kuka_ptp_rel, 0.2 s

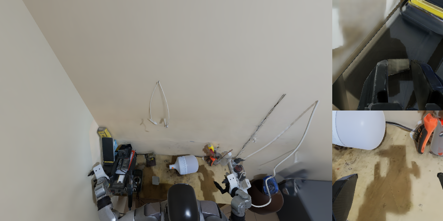R joints 15 -37 -64 -47 10 78 84, 170 -275 182, 73 33 -60, 36 -93 -7, 81. L joints 23 85 46 18 -87 56 6, 229 467 169, 62 34 -71, 49 -87 1, 22. Camera -97 63 1097, 69 -1 -72, -3 -100 -1

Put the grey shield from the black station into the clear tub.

L: PTP_REL {A1 -0.09, A2 0.31, A3 -0.27, A4 0.28, A5 -0.42, A6 -0.11, A7 0.27}
L: GRIP(0.0)
